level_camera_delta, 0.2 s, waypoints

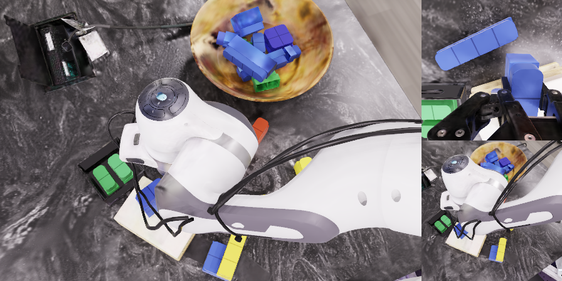R -65 835 253, -1 100 -3, 64 -2 -77, 31. Camera 930, 0 92 38, 100 0 0

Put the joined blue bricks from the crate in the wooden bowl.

R542453544503498500469
